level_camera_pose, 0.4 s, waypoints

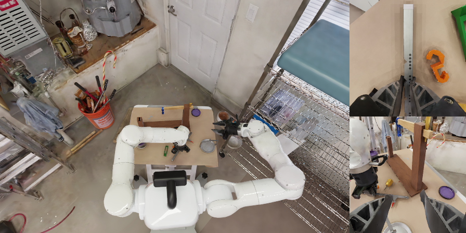R 260 1045 538, -77 53 36, 43 1 90, 39. L 62 1266 474, 3 100 3, -83 1 56, 11. Camera 1283, 2 86 50, 100 -2 0
R565761384423553536543501590039 L516816369503600503417501556011

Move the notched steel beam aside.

R565761384423553536543501590040 L516817369503600503418501557024
